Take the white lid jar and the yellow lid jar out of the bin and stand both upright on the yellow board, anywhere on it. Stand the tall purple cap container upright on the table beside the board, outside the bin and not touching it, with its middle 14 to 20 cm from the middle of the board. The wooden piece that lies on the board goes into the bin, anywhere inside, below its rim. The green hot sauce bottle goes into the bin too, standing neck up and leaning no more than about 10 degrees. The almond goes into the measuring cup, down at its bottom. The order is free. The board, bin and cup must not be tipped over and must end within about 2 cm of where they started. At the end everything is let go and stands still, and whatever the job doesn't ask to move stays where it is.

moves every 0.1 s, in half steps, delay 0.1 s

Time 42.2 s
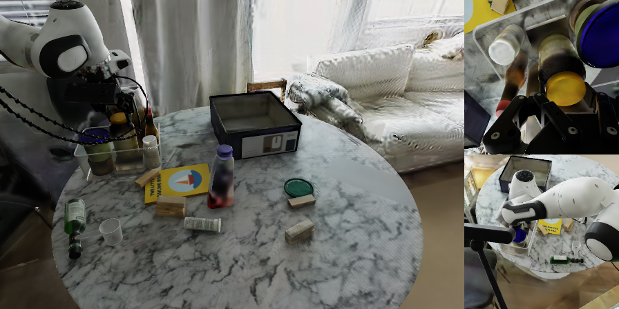C535 R412607444503596526400500508057e371494327

R496500494499500502460
R496500494499500502460
R496500494499500502460
R496500494
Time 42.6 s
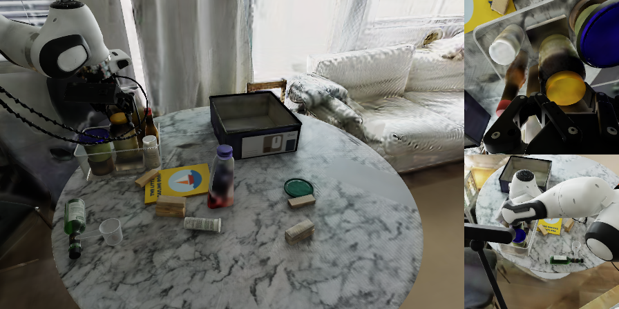C535 R412606444502596526400500508056e371494327

R496500494
R496500494
R496500494
R496500494
R496500496
R496500496
R495502497
R502482496
R507460495
R512436495
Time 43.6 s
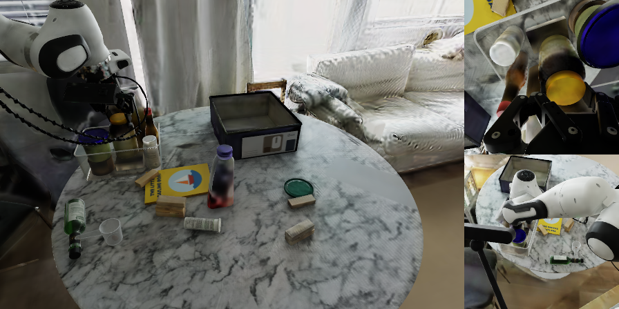C535 R412606444502596526400500508055e371493326

R514414494498500499460
R517382497499500497460
R520356501500500496460
R521350504
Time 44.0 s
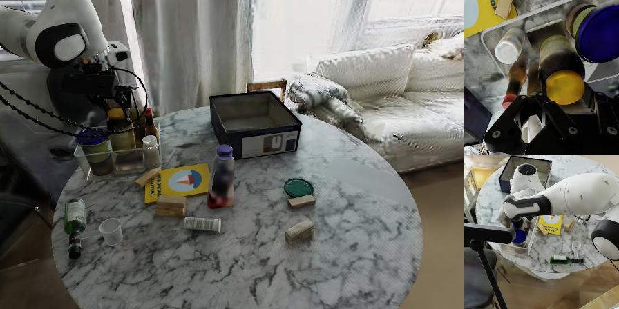C535 R412599442500597525400498507054e371491323

R521352506
R521378506500504496490
R522402509500506496490
R522434509499506493490
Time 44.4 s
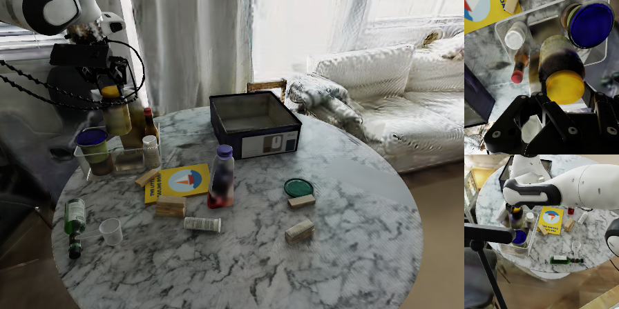C535 R412581441499597526400497505054e371487316

R523456512499506493490
R522468513499506493490
R522472513499506493490
R522472513499506493490
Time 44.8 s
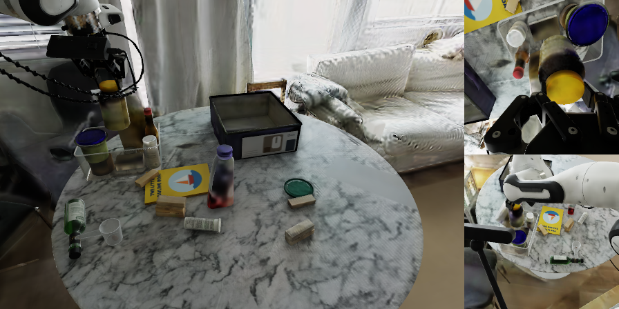C535 R412578441498597526400497505054e371486315

R524472514499506493490
R524472514499506493490
R524472514499506493490
R524470514499506493490
R524470514499506493490
R520474514501506494490
R515478514500506496490
R513480513500506496490
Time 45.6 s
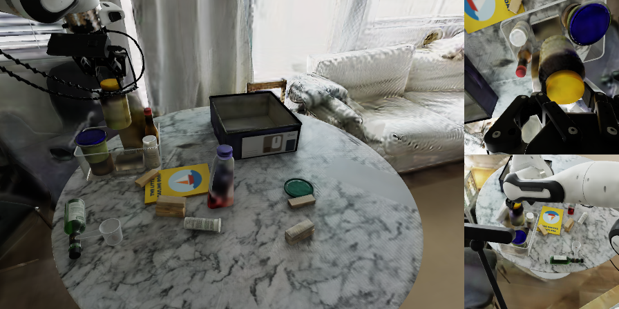C535 R413577441500597526400498506054e371486315

R513480513500504496490
R513480513500504496490
R513480513500504496490
R513480513500504496490
R513480513500504496490
R513480513500504496490
R512482513
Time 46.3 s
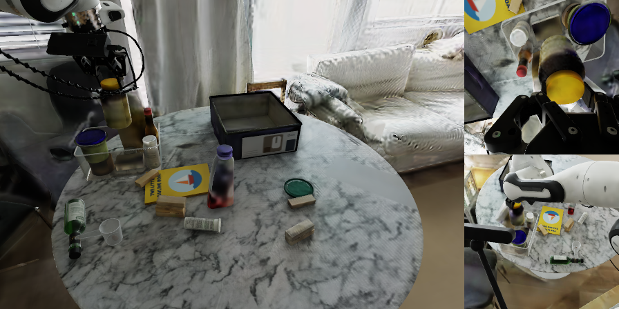C535 R414576441500597526400499507054e371486315

R508490511
R504498509
R501504507
R500508504
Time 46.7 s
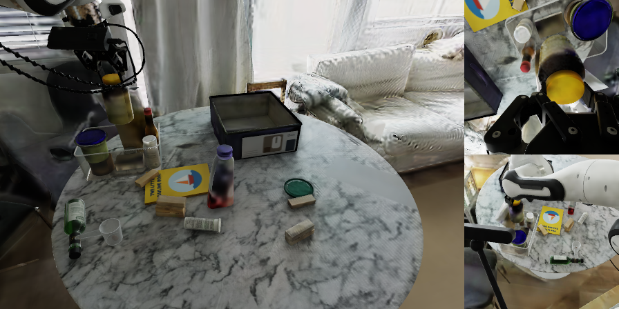C535 R415574442502597526400500508054e371486315

R499506502
R499504502
hold
hold
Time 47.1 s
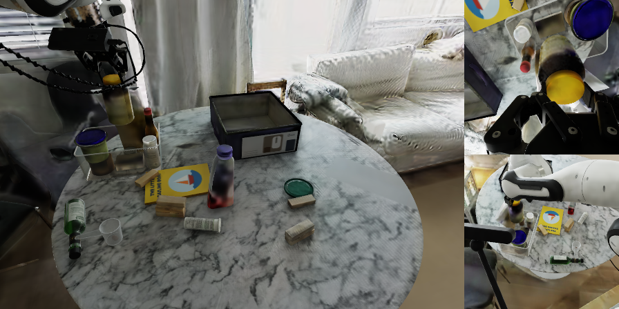C535 R415574442502597526400500508054e372486315

R513506482
R530510463
R556516428
R575522394
R597524374
R610522365504494500490
